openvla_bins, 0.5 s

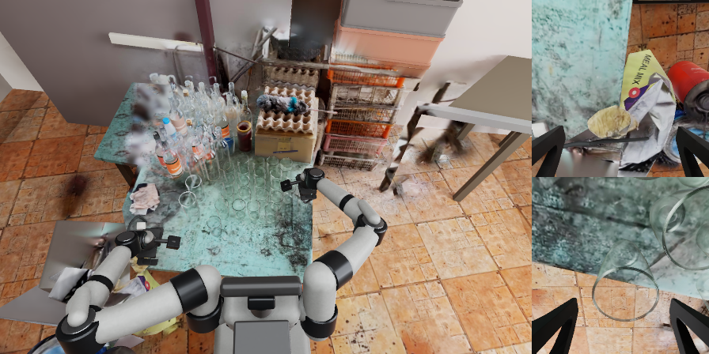R 170 77 1354, -1 57 82, -15 -81 57, 74. L -405 277 1132, 0 56 83, 1 83 -56, 89. Camera 1291, 1 -56 -83

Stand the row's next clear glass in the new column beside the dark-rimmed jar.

129 141 149 128 128 128 213 128 128 128 128 128 128 252
